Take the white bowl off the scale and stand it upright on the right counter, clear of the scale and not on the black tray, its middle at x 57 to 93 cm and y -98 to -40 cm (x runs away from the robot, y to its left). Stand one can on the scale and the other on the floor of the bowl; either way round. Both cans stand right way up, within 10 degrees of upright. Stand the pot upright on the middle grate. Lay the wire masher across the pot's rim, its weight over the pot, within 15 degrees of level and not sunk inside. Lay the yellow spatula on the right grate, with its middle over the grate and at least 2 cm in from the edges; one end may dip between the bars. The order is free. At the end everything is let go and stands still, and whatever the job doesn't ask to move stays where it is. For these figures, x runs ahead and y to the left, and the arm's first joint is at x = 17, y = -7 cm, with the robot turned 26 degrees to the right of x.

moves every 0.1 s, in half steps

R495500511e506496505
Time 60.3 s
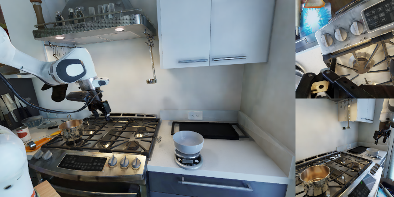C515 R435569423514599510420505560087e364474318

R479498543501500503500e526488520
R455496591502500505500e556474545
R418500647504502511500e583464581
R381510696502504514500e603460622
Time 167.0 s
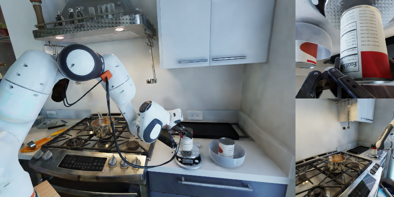C515 R546607441563567540446500584077e439497375

R517534515
R516528512
R514526512
R513526511
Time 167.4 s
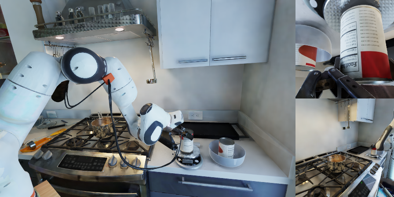C515 R546609441563566540446500584077e440499376

R513524511
R511522510
R511518510
R511516510
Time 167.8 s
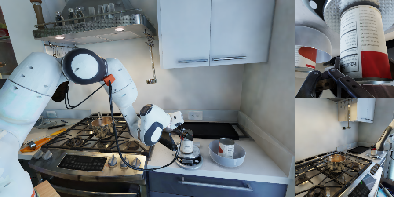C515 R547610441563566540446500584077e441500376

R511516510501500498514
R511518510501500498511
R509516509501500498511
R505518507500500500506
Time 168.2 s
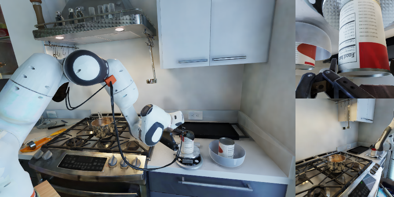C515 R548609443565565541446500584088e441501377

R499524502
R495522497
R487490489
R480456486
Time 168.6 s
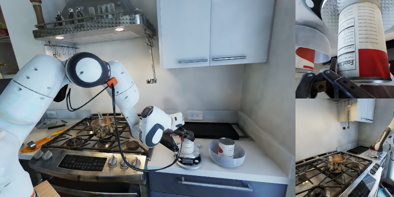C515 R548611443564565540446500584088e442503378

R471426481
R459408475
R442404465
R428408456496500507500
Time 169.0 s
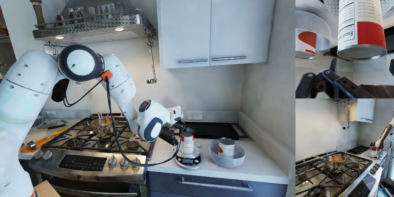C515 R548600443566562542447500584088e437496375

R417418448496500509500
R411424445493500510500
R408428443493500510500
R406430442493500510500
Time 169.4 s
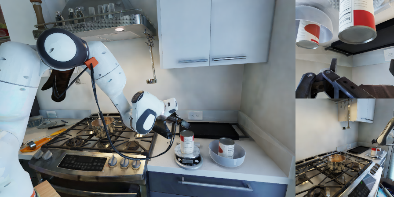C515 R540588438566562542447500585088e429486369

R406430442496498509500
R406430442496498509500
R406430442496498509500
R405430444496500509500
